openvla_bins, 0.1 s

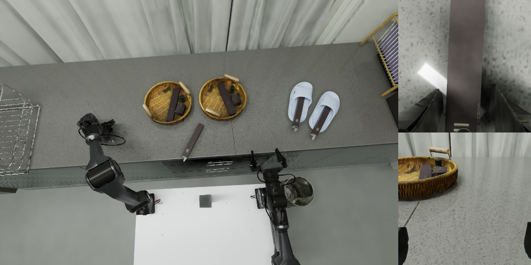R 290 85 952, -10 -88 46, 99 -11 1, 100. L -475 -1 1079, -20 8 98, 72 -66 21, 38. Camera 1017, -3 -33 -94

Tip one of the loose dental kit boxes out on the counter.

128 128 128 128 128 128 255 128 128 128 128 128 126 86
